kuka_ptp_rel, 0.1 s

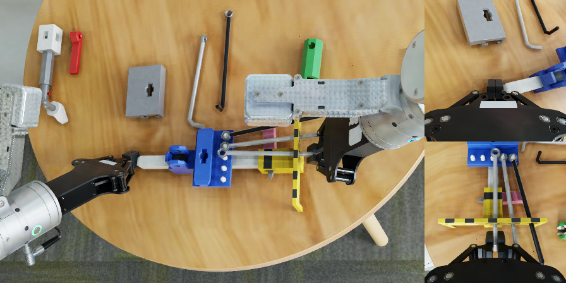R joints 73 26 -104 -47 41 -2 54, 502 -106 30, -1 57 -82, 100 3 0, 4. L joints -30 42 59 -86 -77 21 17, 496 135 15, 58 -37 -73, -23 -93 28, 0. Camera 309 -208 715, 28 31 -91, 10 -95 -29

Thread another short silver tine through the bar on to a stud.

R: PTP_REL {A1 0.78, A2 -0.33, A3 -0.57, A4 -0.60, A5 -0.50, A6 1.60, A7 0.20}
R: GRIP(0.0)
